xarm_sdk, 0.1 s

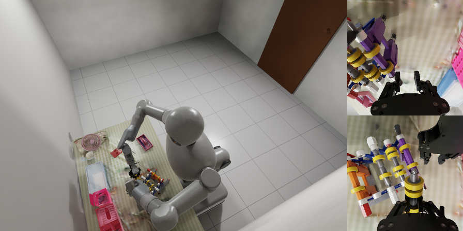R 357 -112 209, 0 58 -82, 100 6 4, 13. L 402 -27 179, 0 -21 -98, 100 6 -1, 26. Camera 327 463 1615, -26 -56 -79, -90 43 0
right.set_servo_cartesian([357.1, -111.9, 208.9, 176.9, -35.0, 95.4])
right.set_gripper_position(154)
left.set_servo_cartesian([402.1, -27.1, 179.0, -179.2, 12.1, 93.8])
left.set_gripper_position(317)

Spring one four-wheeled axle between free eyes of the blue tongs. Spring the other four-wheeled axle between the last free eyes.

right.set_servo_cartesian([338.0, -100.9, 211.3, 176.4, -30.7, 99.9])
right.set_gripper_position(0)
left.set_servo_cartesian([417.1, -24.0, 180.1, -179.9, 11.8, 91.7])
left.set_gripper_position(335)
